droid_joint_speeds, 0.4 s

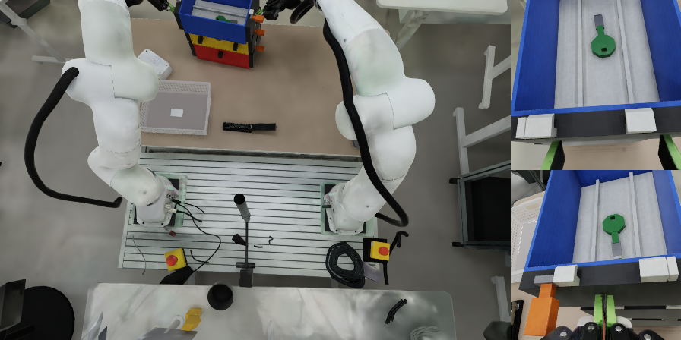R joints 51 16 -34 -97 63 111 -76, 583 -8 271, -4 78 -62, 95 -16 -26, 1. L joints -34 27 52 -81 -58 79 119, 632 279 264, -12 -65 -75, -98 18 0, 82. Camera -173 -29 1164, 22 1 -98, 4 -100 0

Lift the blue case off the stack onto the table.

[0.02, -0.03, 0.02, -0.01, -0.02, 0.03, 0.04, 1.00, -0.05, -0.07, 0.01, -0.06, 0.04, 0.02, -0.03, 0.00]
